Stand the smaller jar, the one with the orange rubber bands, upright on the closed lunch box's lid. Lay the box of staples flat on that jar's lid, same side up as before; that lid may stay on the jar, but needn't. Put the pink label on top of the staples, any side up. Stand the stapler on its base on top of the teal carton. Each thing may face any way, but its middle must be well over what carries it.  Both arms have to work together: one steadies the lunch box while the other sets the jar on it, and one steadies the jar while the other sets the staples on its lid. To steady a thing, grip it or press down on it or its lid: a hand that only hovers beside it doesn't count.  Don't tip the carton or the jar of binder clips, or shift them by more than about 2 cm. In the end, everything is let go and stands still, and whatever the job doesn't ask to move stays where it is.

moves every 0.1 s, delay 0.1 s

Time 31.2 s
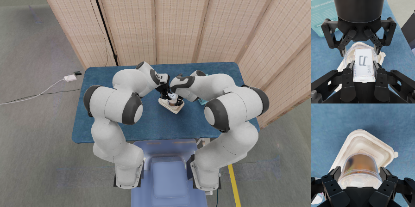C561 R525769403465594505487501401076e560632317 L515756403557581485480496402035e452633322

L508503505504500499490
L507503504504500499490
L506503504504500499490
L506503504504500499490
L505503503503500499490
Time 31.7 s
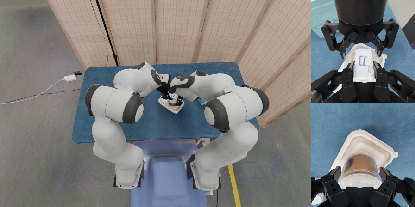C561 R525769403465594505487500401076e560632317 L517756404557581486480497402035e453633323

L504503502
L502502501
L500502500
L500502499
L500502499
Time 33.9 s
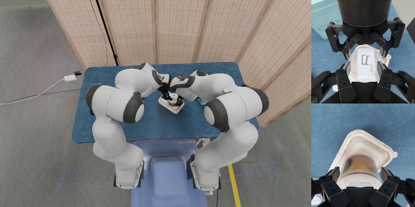C561 R525770402465594503487499401083e561632317 L517756406558581490481501402054e453633323

R508484503 L435483500498489503494
R515470503503500500500 L422497494497485504494
R523460505503499500500 L415511486496482505493
R529452507503498500500 L412519481497479506500
R532458518502495498500 L413525477498478507500
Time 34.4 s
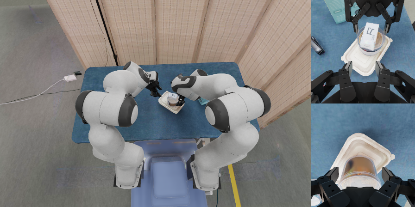C561 R528767403466594502489498401085e562632316 L494753410557583499496501400047e447631317

R531466528502491496500 L416527474498478507500
R526480539501488495494 L419527471498478506495
R522492546501486494494 L421527471499478505495
R518501551501484494493 L423528470499478504493
R516508554501483494500 L424529470499478504500
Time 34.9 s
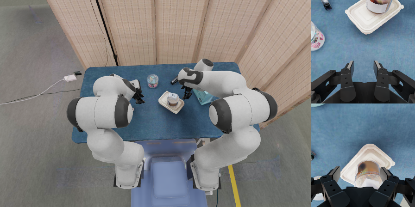C561 R537758411471596499502500400078e564631315 L462766403547587512525500403040e443630313

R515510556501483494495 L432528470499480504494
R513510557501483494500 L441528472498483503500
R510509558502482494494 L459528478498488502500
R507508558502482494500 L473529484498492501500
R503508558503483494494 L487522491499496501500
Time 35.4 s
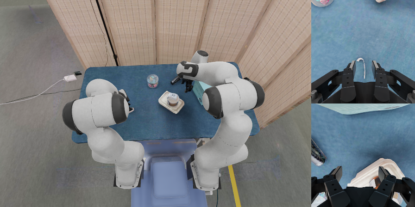C561 R541763427480598495523499403071e562638331 L439776394539590521546501411033e440630314

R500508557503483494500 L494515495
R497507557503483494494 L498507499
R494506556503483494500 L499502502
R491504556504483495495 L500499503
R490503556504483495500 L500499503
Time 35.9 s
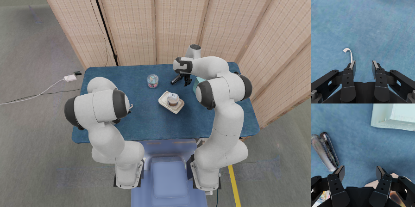C561 R541768443490599494542499409062e559647344 L437781391538590521548500412033e440631318

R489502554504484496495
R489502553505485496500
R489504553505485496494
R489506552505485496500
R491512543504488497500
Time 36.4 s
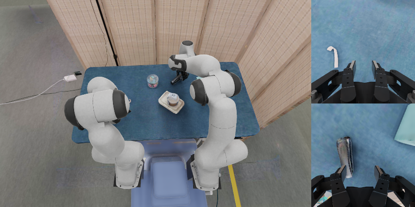C561 R538772458498600497558499419055e555657354 L437780392538590521548501412033e440631318

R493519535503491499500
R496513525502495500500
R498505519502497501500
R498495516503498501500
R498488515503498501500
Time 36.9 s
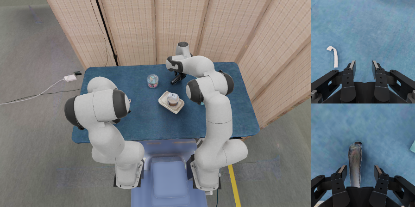C561 R536781465501600497564497424054e553665360 L437781392538590521548500412033e440631318

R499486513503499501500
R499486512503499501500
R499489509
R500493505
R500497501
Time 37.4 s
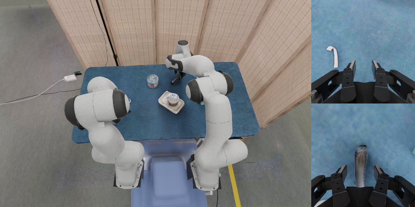C561 R535778468501600500565500424054e553666361 L437781392538590521548500412033e440631318

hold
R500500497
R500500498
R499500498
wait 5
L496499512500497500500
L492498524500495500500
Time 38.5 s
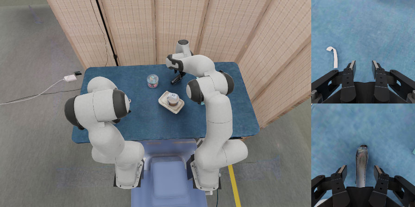C561 R535777468500600500565500424054e554666361 L437781392538590521548500412033e440631319

L488498539500493500500
L484499550499490499500
L485503547498491499500
L487508541498492500500
L491510525497494500500
